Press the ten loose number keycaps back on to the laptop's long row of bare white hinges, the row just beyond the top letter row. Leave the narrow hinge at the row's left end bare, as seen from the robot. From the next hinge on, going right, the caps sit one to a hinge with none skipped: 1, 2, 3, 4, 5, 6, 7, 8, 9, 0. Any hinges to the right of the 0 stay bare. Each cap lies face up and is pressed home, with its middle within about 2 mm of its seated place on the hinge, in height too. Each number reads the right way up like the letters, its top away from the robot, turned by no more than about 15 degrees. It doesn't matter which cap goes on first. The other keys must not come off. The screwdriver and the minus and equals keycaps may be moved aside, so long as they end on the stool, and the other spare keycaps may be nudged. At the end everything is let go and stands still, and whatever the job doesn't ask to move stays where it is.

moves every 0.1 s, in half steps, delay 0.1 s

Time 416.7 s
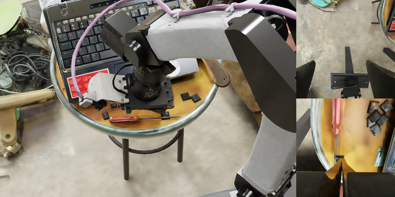C560 R507676344490600498486501599000 L409602332489588546597499525087

R501512498497500495500
R501512498
R501510498
R501508498
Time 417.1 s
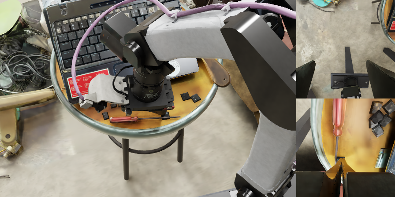C560 R507677343491600497486502599000 L409602332489588546597499525087

R501510498
R501508498
R500506500
R500506500
R500504500
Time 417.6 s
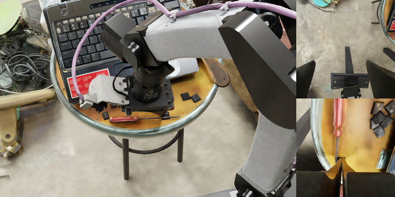C560 R508677343492600496486502599000 L409602332489588546597499525087

R502504499
R502506501
R504506501
R504506509
R504506515
R504506515
R503506520
R503506526
R503506528
